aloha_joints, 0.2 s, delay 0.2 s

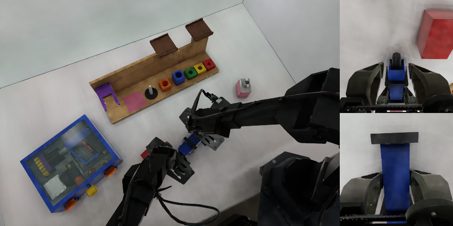R joints 28 20 41 -18 33 121, 274 -174 29, 4 -16 -99, -98 -22 -1, 37. L joints -52 22 28 -17 25 -143, 242 -54 62, 8 -28 -96, 97 26 0, 43. Camera 153 15 763, 31 -17 -94, -51 -86 -1
[-0.905, 0.387, 0.485, -0.295, 0.431, -2.495, 0.64, 0.487, 0.343, 0.708, -0.313, 0.570, 2.110, 0.55]

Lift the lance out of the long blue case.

[-0.913, 0.468, 0.452, -0.330, 0.382, -2.459, 0.62, 0.487, 0.343, 0.708, -0.313, 0.570, 2.111, 0.00]
